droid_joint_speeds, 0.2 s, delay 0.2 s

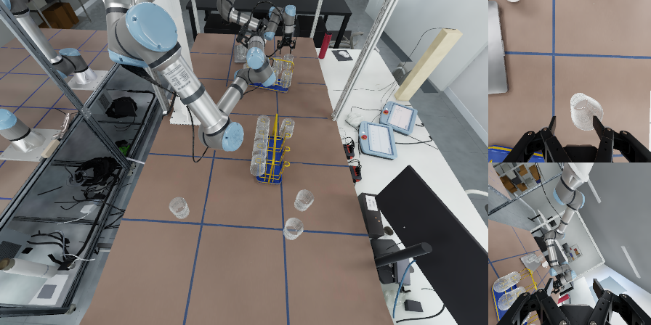R joints 41 -44 94 3 118 -30, 423 68 517, 1 100 -1, 50 0 87, 88. L joints -71 -113 -70 -110 -131 -120, 673 610 121, 6 0 -100, 100 -2 6, 80. Camera 403 -1122 1004, -2 57 -82, 100 5 1

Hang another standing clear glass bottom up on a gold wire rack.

[0.00, 0.00, 0.00, 0.00, 0.00, 0.00, 0.00, 0.01, 0.00, 0.02, -0.02, 0.00, -0.01, 0.14]
